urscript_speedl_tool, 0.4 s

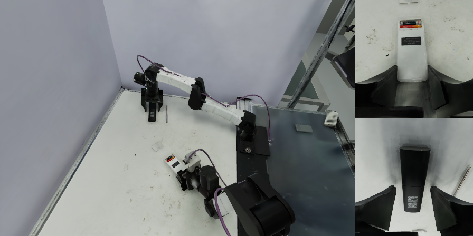R -136 804 825, -8 98 17, 99 7 9, 62. L 33 808 426, -56 36 75, 80 -1 60, 54. Camera 826, 1 73 68, 100 -1 0

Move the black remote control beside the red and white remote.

speedl(in_tool([0.000, -0.002, 0.001, 0.00, 0.00, 0.00]), a=5) # right
rq_move(84) # right
speedl(in_tool([0.000, -0.001, 0.001, 0.00, 0.00, 0.00]), a=5) # left
rq_move(199) # left
